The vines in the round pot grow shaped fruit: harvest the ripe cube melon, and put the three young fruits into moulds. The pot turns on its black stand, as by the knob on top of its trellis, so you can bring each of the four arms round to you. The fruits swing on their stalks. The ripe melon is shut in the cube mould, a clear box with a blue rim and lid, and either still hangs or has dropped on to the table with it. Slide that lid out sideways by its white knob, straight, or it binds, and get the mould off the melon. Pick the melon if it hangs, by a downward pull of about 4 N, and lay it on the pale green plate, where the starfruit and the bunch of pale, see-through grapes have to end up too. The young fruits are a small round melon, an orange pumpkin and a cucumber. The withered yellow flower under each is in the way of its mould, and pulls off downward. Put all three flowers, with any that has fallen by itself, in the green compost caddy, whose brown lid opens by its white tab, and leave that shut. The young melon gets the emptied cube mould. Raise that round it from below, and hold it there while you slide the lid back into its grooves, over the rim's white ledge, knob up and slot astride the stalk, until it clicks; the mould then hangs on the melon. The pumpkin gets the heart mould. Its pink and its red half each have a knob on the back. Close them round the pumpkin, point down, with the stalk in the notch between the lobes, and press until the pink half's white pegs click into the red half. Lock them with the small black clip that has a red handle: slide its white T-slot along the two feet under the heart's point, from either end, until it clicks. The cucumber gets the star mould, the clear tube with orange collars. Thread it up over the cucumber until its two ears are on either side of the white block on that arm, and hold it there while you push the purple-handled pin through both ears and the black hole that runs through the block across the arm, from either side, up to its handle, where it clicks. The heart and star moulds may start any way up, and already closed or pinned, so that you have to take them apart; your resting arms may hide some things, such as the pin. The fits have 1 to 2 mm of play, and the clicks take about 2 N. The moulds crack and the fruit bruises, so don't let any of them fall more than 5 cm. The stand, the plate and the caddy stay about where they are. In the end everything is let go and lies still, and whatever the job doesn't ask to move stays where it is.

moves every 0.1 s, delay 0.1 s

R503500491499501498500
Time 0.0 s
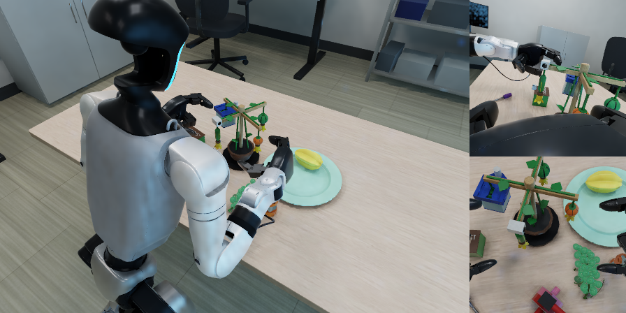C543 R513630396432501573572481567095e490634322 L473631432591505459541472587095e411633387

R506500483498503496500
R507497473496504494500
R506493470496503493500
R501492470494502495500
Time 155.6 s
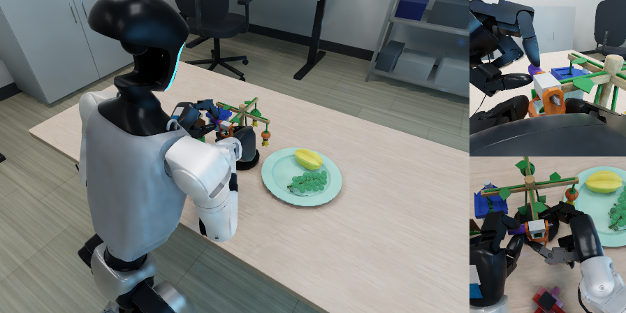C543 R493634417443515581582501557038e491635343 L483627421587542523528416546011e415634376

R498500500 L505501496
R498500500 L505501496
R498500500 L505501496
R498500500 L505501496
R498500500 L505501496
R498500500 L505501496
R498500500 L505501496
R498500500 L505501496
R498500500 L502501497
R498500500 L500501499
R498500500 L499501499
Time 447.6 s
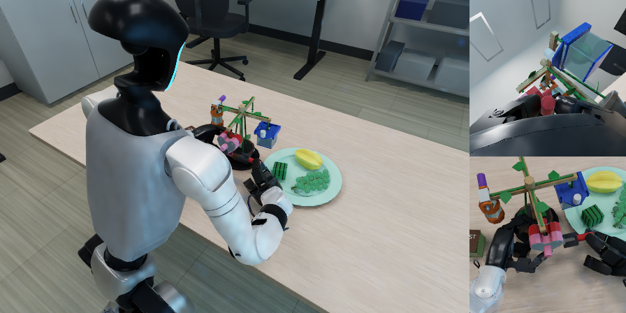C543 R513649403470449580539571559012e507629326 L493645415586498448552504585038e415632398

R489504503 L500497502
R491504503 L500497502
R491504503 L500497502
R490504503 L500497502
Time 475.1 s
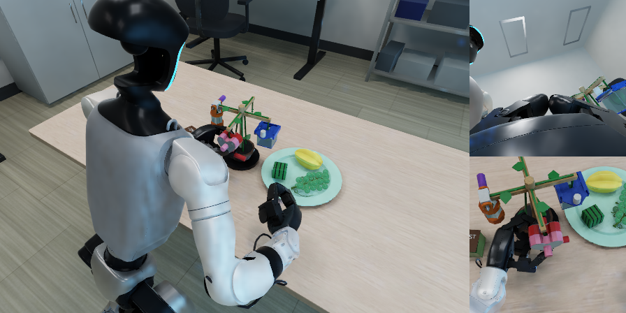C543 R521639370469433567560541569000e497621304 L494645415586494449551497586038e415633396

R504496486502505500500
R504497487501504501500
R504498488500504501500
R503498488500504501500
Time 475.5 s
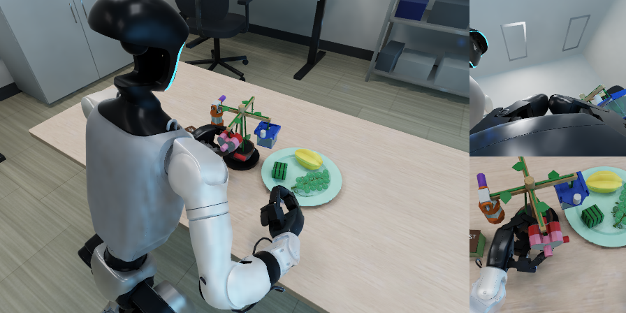C543 R522637367472431567563539567000e495620302 L494645415586494449551497586038e415633396

R503498488500504501500
R503499490500503501500
R502500492
R501500494
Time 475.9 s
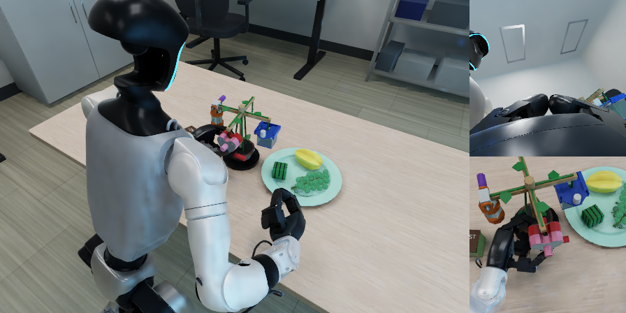C543 R523636365474430567565539566000e494619301 L494645415586494449551497586038e415633396

R501501495
R501501495
R501501495
R501501495
R501502495
R501502495
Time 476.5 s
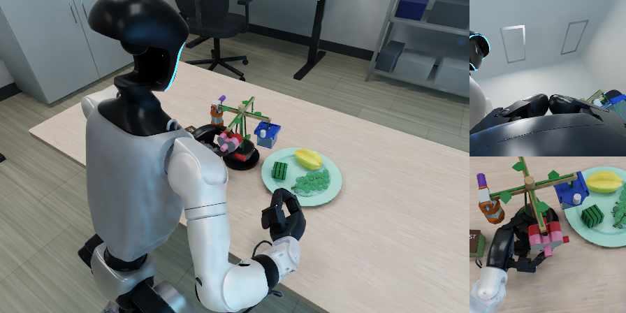C543 R523636364475430567565539565000e494619301 L494645415586494449551497586038e415633396

R501501497
R501501497
R501501497
R501501497
R501501497
R501501497
R501501498
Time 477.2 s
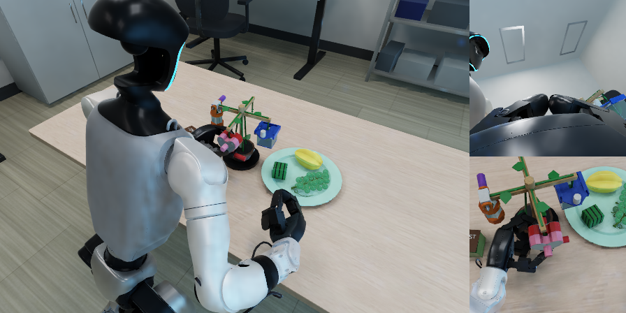C543 R523636364475430567565539565000e494619301 L494645415586494449551497586038e415633396

hold
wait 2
L500500500500500500533
L500500500500500500533
L500500500500500500527
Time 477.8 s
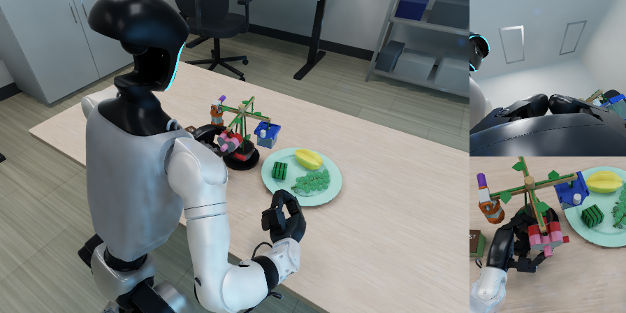C543 R523636363475430567565540565000e494618301 L494645415586494449551497586042e415633396

L500500500500500500518
L500500500500500500512
L500500500500500500509
L500500500500500500507
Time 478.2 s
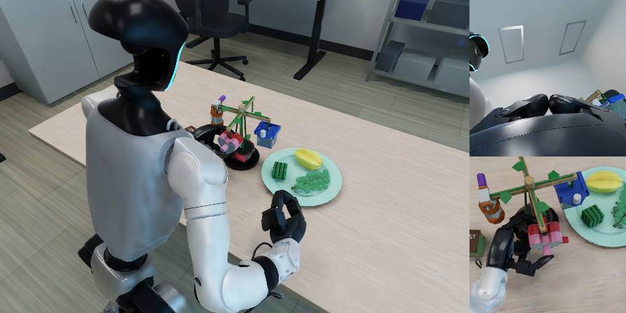C543 R523636363475430567565540565000e494618301 L494645415586494449551497586058e415633396

L500500500500500500506
L500500500500500500505
hold
hold
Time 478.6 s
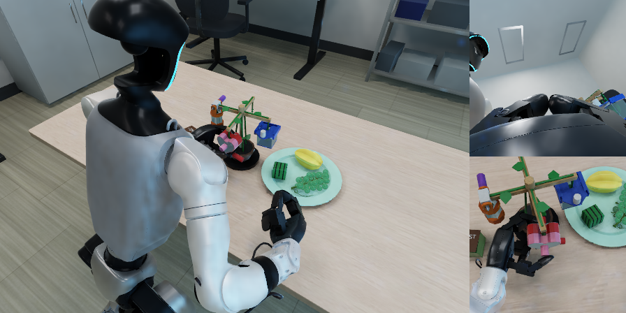C543 R523636363475430568565540565000e494618301 L494645415586494449551497586061e415633396

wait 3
L494502501
L488504502
L476506503
L467505503499499499500
L475503503
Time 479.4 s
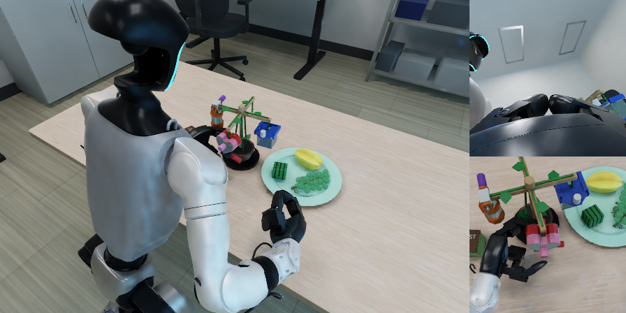C543 R523636363475430568565540565000e494618301 L488647416586495449551498586061e411631395

L474487499498496496500
L468476496497493494500
L460466498497489493500
L463459503498487491500
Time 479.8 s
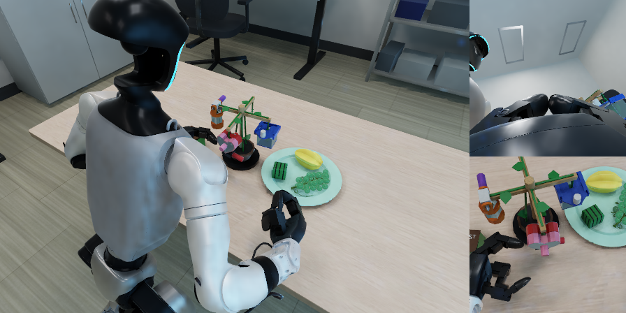C543 R523636363475430568565540565000e494618301 L476644414589491455545500589061e401626390

L468463514499486491500
L471470522499485491500
L478480522500488493500
L477486523501488494500
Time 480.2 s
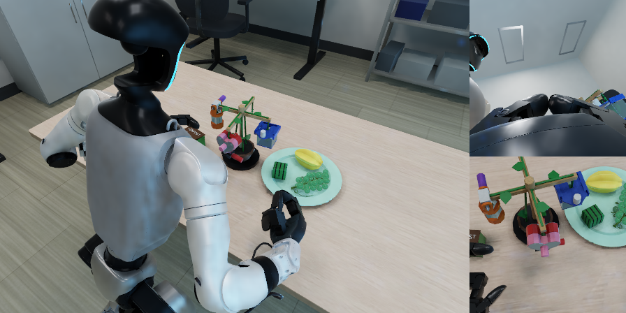C543 R523636363475430568565540565000e494618301 L465633419593481470530498595061e393620384

L477490523501488495500
L476492524500488496500
L484496516500492498500
L485497513500493498500e500500492
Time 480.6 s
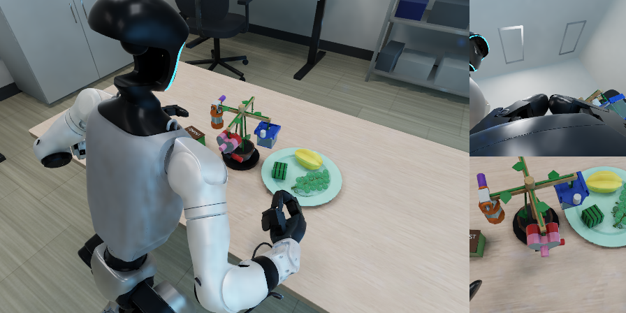C543 R523636363475430568565540565000e494618301 L458629426595475482518496598061e391618382

L486498510500494498500e500500491
L484499511500493499500
L486500509500494500500
L488500508500495500500
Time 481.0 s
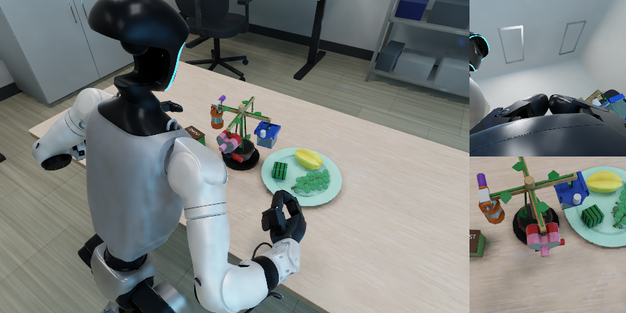C543 R523636363475430568565540565000e494618301 L454627429595473488511495599061e391618380

L490500507500496499500
L490500507500496500500
L490501507500496500500
L490500506500496500500
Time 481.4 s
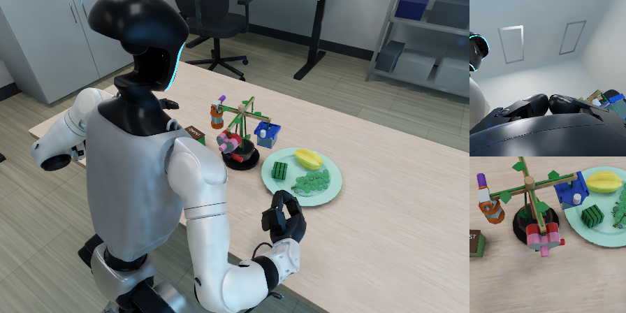C543 R523636363475430568565540565000e494618301 L452626431595471491507494600061e391617380

L492501504500497500500
L494502503
L496503502
L496503501
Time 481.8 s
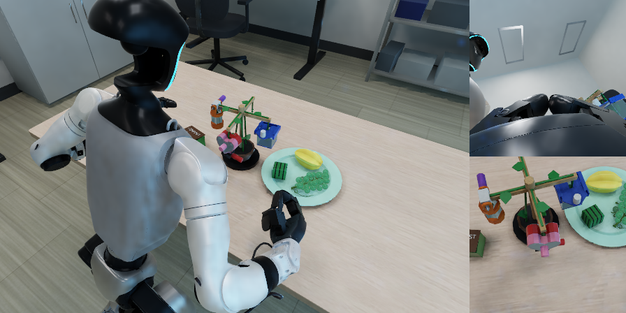C543 R523636363475430568565540565000e494618301 L451626432595470493505493600061e391617379

L496502501
L496502501
L497503501
L497503501
L497503501
L497503501
L497503501
L497502501
L498501500
hold
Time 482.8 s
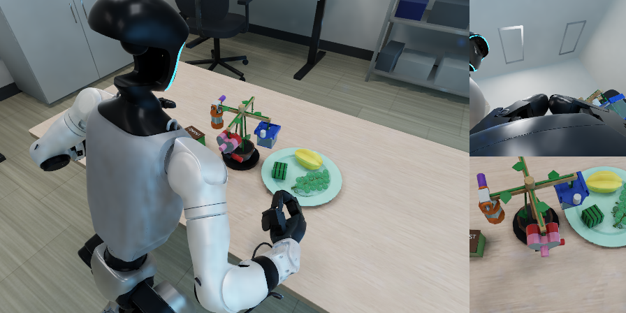C543 R523636363475430568565540565000e494618301 L450626432595471494505494600061e391617379

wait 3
R500500500500500500540
R500500500500500500540
R500500500500500500540
R500500500500500500540
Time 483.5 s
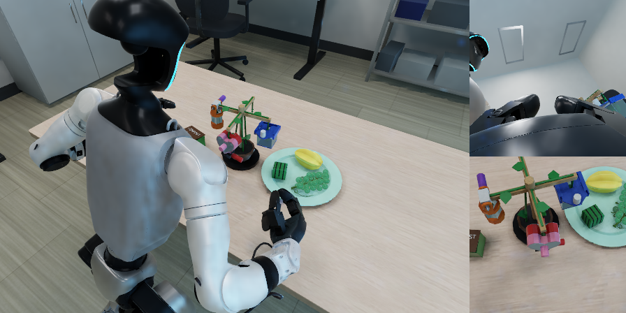C543 R523636363475430568565540565020e494618301 L450627432596471494504494600061e391617379

R500500500501500500540
R500500500500500500531
R499500500500500500521
R499499500501500500514
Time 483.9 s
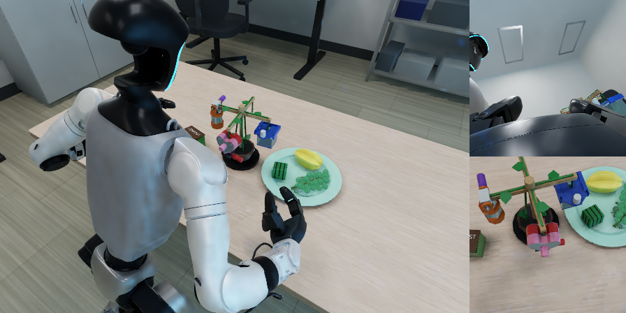C543 R523637363476431568565540564053e494618301 L450627432595471494504494600061e391617379

R499499501501500500510
R499499501501500500507
R499499501501500500506
R499500501501500500505
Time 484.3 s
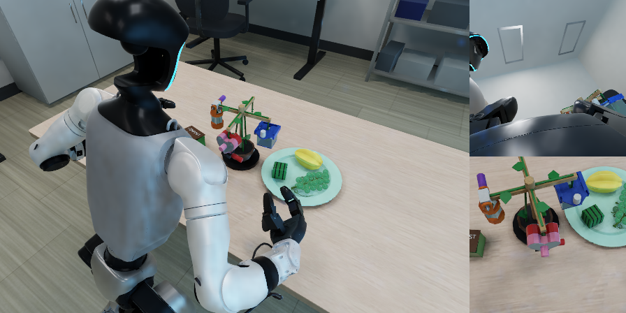C543 R523636363476431568565540564060e494618300 L450627432595471494504494600061e391617379

hold
hold
hold
hold
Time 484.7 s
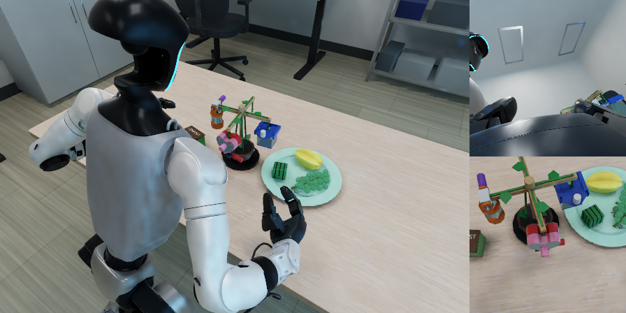C543 R523636363476430568566540564061e493618301 L450627432595471494504494600061e391617379

hold
hold
hold
hold
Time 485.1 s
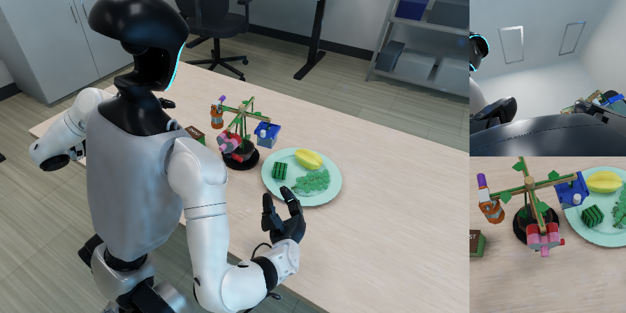C543 R523637363476430567566540564061e493618301 L450627432595471494504494600061e391617379

hold
hold
hold
hold
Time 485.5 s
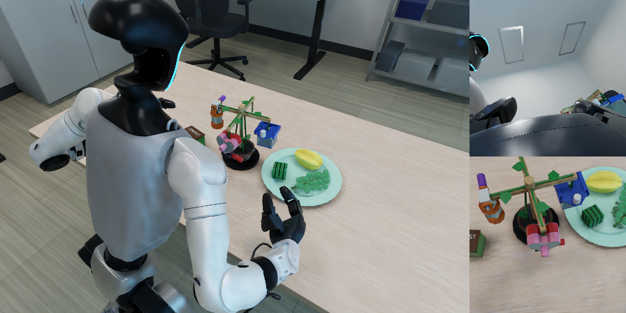C543 R523637363476430567565540564061e493618301 L450627432595471494504494600061e391617379

hold
hold
hold
hold
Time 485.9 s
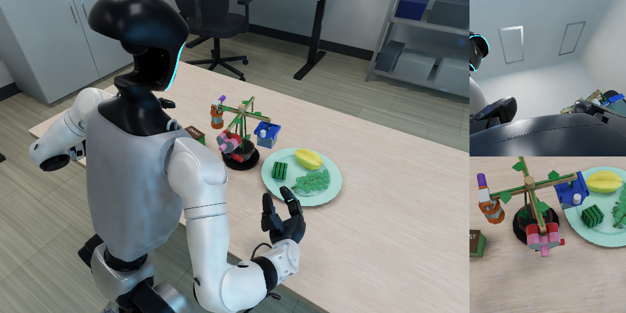C543 R523637363476430567565540564061e493619301 L450627432595471494504494600061e391617379

done
